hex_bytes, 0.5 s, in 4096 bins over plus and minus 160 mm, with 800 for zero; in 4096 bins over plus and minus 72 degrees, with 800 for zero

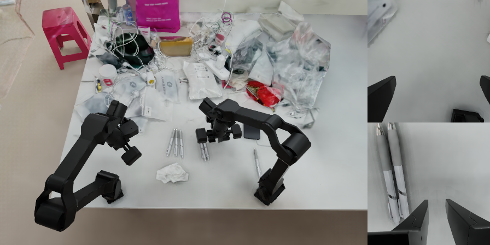R 157 857 411, 1 100 -2, 99 -1 14, 18. L -213 779 345, 14 98 13, 67 1 -75, 86. Camera 913, 1 86 51, 100 -1 0

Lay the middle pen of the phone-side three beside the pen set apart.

8DC6878D07FD7FE7DEC7675C5C375C83D7F96E5008
